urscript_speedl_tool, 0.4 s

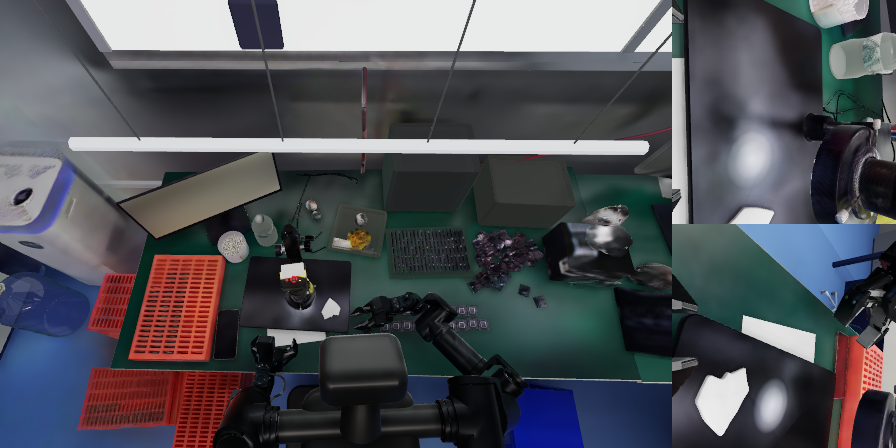R 59 1278 261, -83 52 -20, -24 -1 97, 34. L -204 1249 204, 7 61 79, 100 1 -10, 107. Camera 1333, -1 90 44, 100 1 0

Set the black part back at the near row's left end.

speedl(in_tool([-0.038, -0.031, -0.019, 0.27, 0.03, -0.16]), a=5) # right
rq_move(131) # right
speedl(in_tool([0.000, 0.000, 0.000, 0.00, 0.00, 0.00]), a=5) # left
rq_move(0) # left
